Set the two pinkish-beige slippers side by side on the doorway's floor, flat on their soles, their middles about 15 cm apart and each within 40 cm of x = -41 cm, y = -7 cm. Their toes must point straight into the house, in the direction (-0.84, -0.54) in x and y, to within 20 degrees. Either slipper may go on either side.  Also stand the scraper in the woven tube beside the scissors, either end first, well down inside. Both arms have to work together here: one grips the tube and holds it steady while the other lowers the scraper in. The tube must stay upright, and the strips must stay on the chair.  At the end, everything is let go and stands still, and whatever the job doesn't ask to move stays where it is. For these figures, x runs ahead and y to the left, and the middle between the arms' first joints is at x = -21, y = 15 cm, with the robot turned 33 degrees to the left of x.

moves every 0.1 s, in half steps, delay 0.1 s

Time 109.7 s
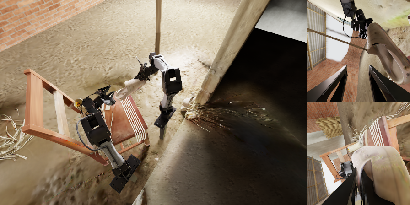C557 R461691422414547479550585485009 L428685397559493580532593484049

R467464479496490525492
R477464489499494523492
R484464492500494520492
R488466491500494520492
R488466491499494518492
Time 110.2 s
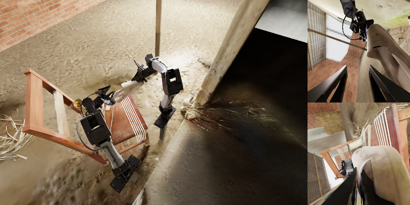C557 R457691419413543476547587485009 L428685397559493580532593484049

R488466491499494518492
R490470493500494517492
R492474493501496514492
R495480496502496509492
R496488498502498506492
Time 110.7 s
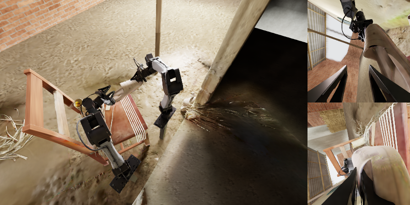C557 R456688418411538474542590485009 L428685397559493580532593484049

R497494500
hold
hold
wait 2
L508502507500500503500
L515502514
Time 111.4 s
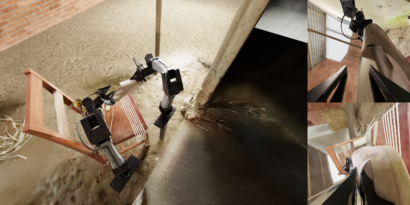C557 R456686417410536473540590486009 L428685397559493580532593484049

L534506532502502509500
L546506548503502515500
L548508559503502515500
L545512561501500514500
L536516558499496508500
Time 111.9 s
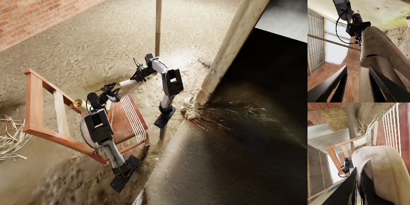C557 R456686417410536473540591486009 L437685404563495577527595484049

L528512554499494506500
L518510541498494504500
L509508533500494503500
L500504520500494503500
L496504511501494502500
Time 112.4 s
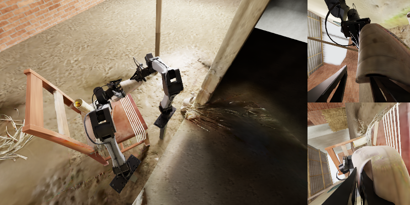C557 R456686417410536473540591486009 L443686412563497577524596483049

L495504506
L495502504
L497502502
hold
hold
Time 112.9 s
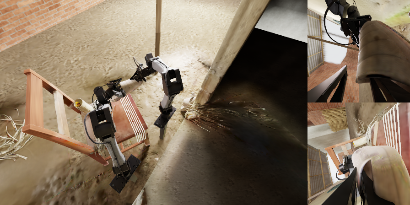C557 R456686417410536473540591486009 L443687413562497578525596484049

hold
hold
L500498500501500502460
L500500500501500502460
L500498500501500502471
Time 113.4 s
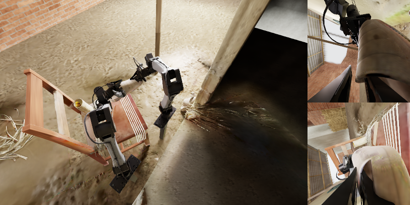C557 R456686418410536473540591486009 L443687414562498579524596484021

R503504500 L500494500500500500488
R502504499 L500496500500500500490
R502504499 L500496500499500498491
R502504499 L500496500499500498491
R502504499 L500496500
R502504499 L500496500
R502504499 L500496500
R500504500 L500496500
L500496500
L500496500
L500496500
L500496500
L500496500
L500496500
L500496500
L500496500
L500496500
L500496500
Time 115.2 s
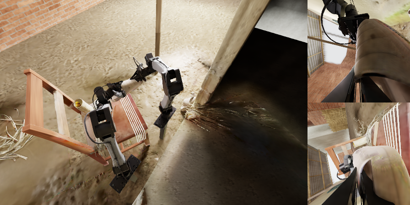C557 R456686418410536474540591486009 L443688414562498579523596484009

L500496500
L500496500
L500496500
L500496500
L500496500
L500496500
L500496500
L500496500
L500496500
L500496500
L500496500
L500496500
R497496500502496489528 L500492500500502507492
R493488500503494478528 L498488501500504513492
R492484503508492467521 L497482502499504518492
R498484501506494461500 L494470499506504525492
R510486500503494460500 L494482492507506530492
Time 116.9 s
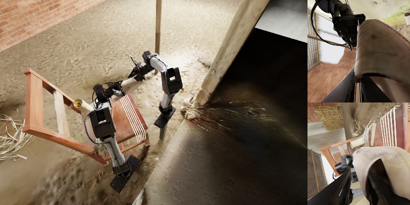C557 R454685418415545472549587493035 L442687415562503578523595479009

R523490501500498460500 L490498487504508529493
R540494507498500467500 L489520476505510526493
R554496512497504470500 L490534463504512522493
R572516524496510471500 L499544431506516518493
R587534537496514471500 L511548404508522514493
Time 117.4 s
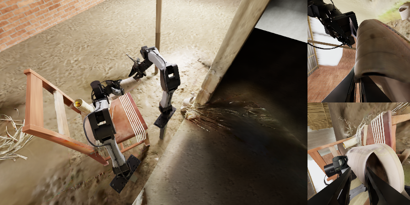C557 R457684420425560472563577498036 L440687414562511578513596477009

R602566547497518465500 L543536369510530510493
R610586551497520462500 L563516354516536511493
R616600549497520460500 L581494341522540509493
R620606548497520460500 L588480340526542508493
R621606552500520460500 L594480341526544505493
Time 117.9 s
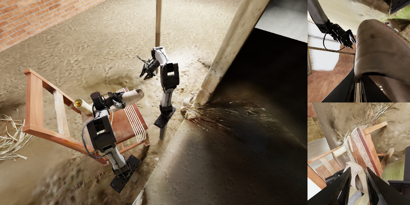C557 R476697431435573481576564488036 L448693391570514570510595472009

R622604554503520460500 L599484345526544505493
R625602554503518460500 L608492350525544504493
R626602553505518459500 L615496356524546502493
R631602553505520459500 L630506367521548502493
R631600550503520460500 L633510377520548503493
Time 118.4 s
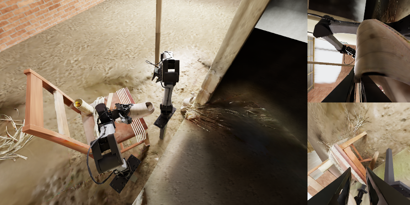C557 R499717441450586490585547479036 L467689364583508556505598479009

R634598550503520460500 L638518391516546505493
R634598547503520460500 L640522404515542507493
R636598543503522460500 L642528420513536508493
R640596541505522459500 L640534434512532509493
R641596540505522459500 L640532447513526510493
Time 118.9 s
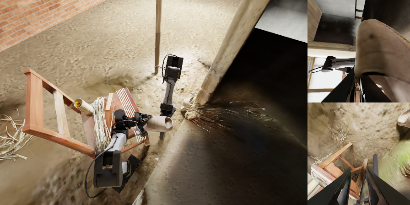C557 R523737450468595497590530469036 L498690344596508528497599484009

R643596539505522459500 L638530455516522511493
R645596537505524459500 L637534461516518511493
R646592539506524458500 L638530468517514510493
R648588542508524457500 L640520474522512506493
R653584546511524457500 L641514475525512504493
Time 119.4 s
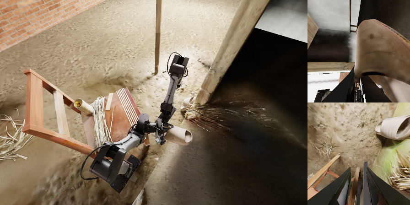C557 R547757455488599501590512458036 L529696331598516508486598486009

R657582548512526456500 L642518477526510501493
R658582545514526455500 L642524477527510500493
R650582531512524459500 L641534478528510497493
R644584520510520463500 L640540481529512496493
R626576506509516471500 L638548485530512493493
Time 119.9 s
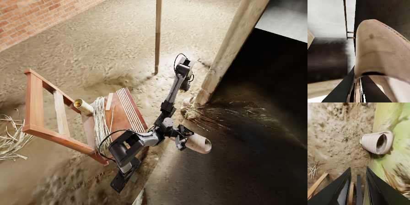C557 R571777460508599506585496448036 L559703323598521498479597492009

R612570497506514478500 L637554486530512493493
R585548497505510484500 L635564487530512490493
R566532501503508488500 L630572488530514490493
R545514504503506490500 L627580486529514489493
R534506505501506492500 L623586484529514489493
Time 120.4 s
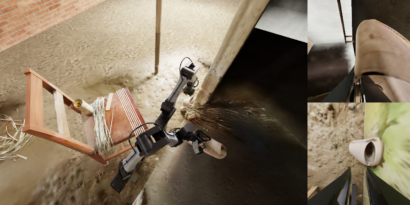C557 R586789458516598508583491444036 L589717320597523493477597500009

R524502502500506493500 L618588475528514487493
R520504500500508493500 L618588468527514485493
R522504499498508494500 L598590465525514487493
R520504497499510496500 L582594467523512488493
R516504498499508496500 L549592476520510490493
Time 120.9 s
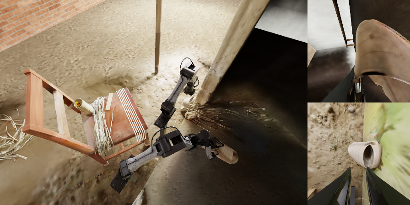C557 R587789459518598510583490445036 L614734314597520488481598509009

R509502496499508498500 L528588484518506491493
R506502495499506498500 L506572491517506493493
R505500496 L498552494516506491493
L495528496516506488493
L496508498518506487493
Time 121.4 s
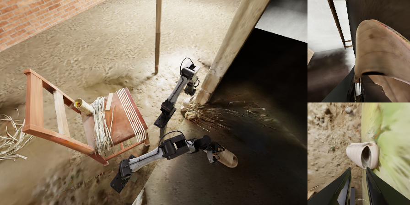C557 R589790458520598508581488443036 L619749312597522487479597510009

L496502498517506485493
L495504496518506487493
L495504496516506488493
L495508496516506488493
L494508495514506489493
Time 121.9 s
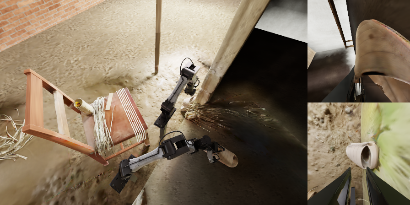C557 R589790458520598508581488443036 L620748312597520487481597513009

L495508494510506493493
L498500494506506495493
L499492496504504495493
L500490497
L500496497
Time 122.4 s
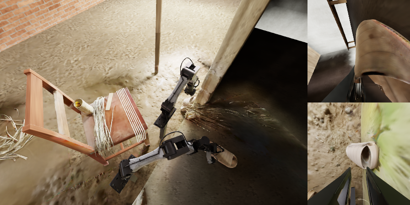C557 R589790458520598508581488443036 L619750311597517486485597519009

L500500500
hold
L498504501
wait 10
R501512502 L500508500
R504524502 L500514500
R510550503 L498526501
R515574507 L498536501
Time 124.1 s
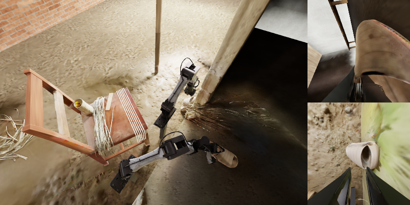C557 R589791458520598508581488443036 L619749311598516485486597518008

R519578509 L501538502
R521572512505498496500 L504528502
R522554516506496495500 L507508502
R522544523506496495500 L504512502
R513530528511498502500 L501512502
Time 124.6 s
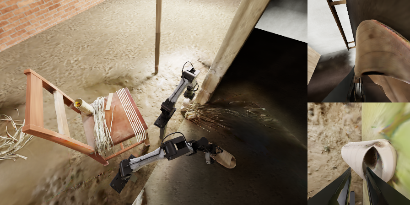C557 R591806457519598506581488443036 L619755311597517485486597518008

R500522530513498508500 L501510502
R484512532516498515500 L501512502
R473508535519500519500 L501512502
R461506539518500521500 L501510502
R453506540518500521500 L500510500
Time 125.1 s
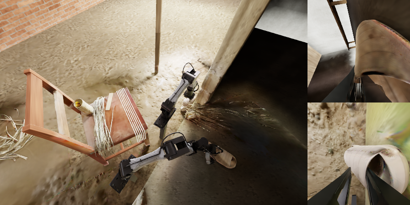C557 R590808461514598512582495443036 L619755311598516485487597519008

R456506535517502520500 L498510501
R458506534515500517500 L498510501
R467506527511500512500 L498510501
R475506521509500508500 L499510498
R481508514505500506500 L497508500
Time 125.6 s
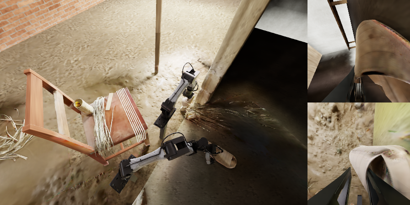C557 R585808465506598518581506442036 L619755311598515485487597519008

R486506511504500505500 L497508500
R486508511 L498508501
R486508511 L497508500
R487508510 L498508501
R493506508 L497508500
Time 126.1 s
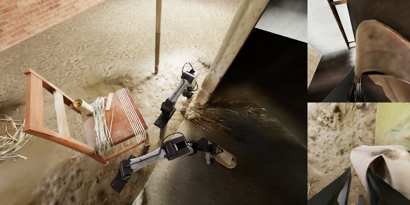C557 R584808466504598519581508442036 L619755311598515485488597519008

R500500507 L497508500
R505498506 L497508500
R505496504 L497508500
R504498502 L497508500
R504498502 L499508498
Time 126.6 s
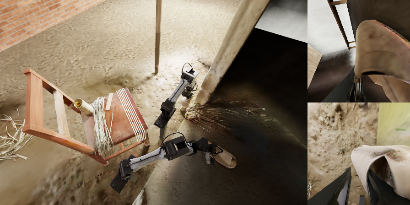C557 R583809466503598520581509442036 L619755311598515485488597519008

L499508498
L499506498
L498506501
L497506500
L497506500
L499506498
L499506498
L499506498
L498506501
L498506501
L499506498
L499506498
R502500499500500500464 L499506498500500503539
R500500497500500500464 L498506501500500503539
R500500497500500500486 L500500500500500500527
R507500492496500495490 L503482500502500493500
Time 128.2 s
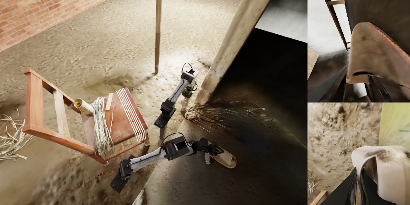C557 R582809468501597522581512443010 L618759311597520485483597517045

R508500491496500495492 L506472501503500490500
R506502491496500495493 L504474502503500490500
R504500492498500497493 L504474502503500490500
R502500493 L504476502502500493500
R501500494 L506478501502500493500
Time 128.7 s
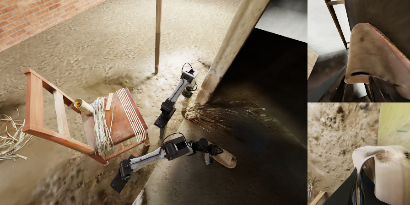C557 R583809468503598521581510443007 L618758311597519485484597518046

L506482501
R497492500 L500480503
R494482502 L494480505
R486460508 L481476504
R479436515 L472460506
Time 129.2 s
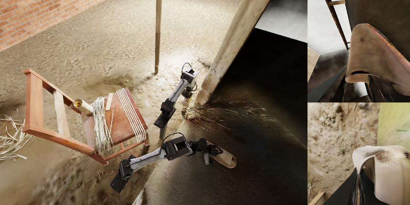C557 R582809467504598521582509443007 L617758310597518485485597518046

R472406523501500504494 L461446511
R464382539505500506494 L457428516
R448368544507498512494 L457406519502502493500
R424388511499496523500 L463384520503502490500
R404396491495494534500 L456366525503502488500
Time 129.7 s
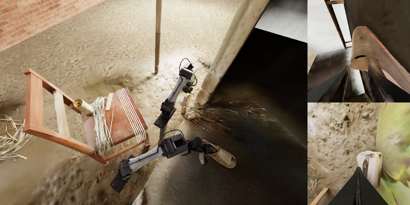C557 R579792470505597522583508445000 L607755312597522487480597516046

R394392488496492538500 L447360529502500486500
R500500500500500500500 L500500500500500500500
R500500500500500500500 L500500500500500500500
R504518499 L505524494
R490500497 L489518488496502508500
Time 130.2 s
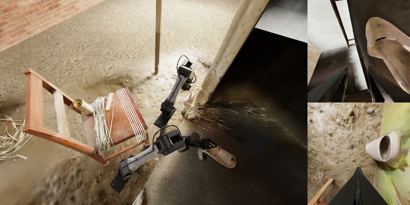C557 R573784469500598519584510447000 L602743316598518489484597516046

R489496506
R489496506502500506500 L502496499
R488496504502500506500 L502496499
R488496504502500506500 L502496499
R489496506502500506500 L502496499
